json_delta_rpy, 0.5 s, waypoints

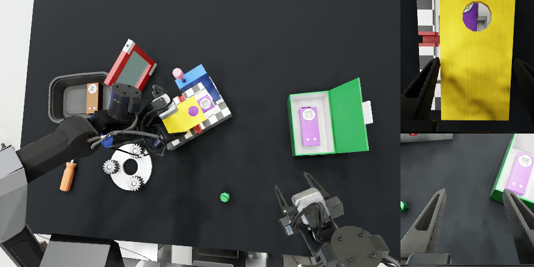R 261 -258 176, 74 35 -58, 43 -90 0, 55. L 405 15 97, 27 -47 -84, -87 -49 0, 72. Camera 299 -196 730, 11 22 -97, 2 -97 -22

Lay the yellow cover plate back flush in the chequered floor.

{"right": {"position": {"x": 0.1, "y": 0.1, "z": 0.0}, "rotation": {"roll": -0.1, "pitch": 0.0, "yaw": 0.0}, "grip": 0.60}, "left": {"position": {"x": 25.8, "y": -12.6, "z": -21.2}, "rotation": {"roll": -2.0, "pitch": -0.8, "yaw": 0.7}, "grip": 0.33}}
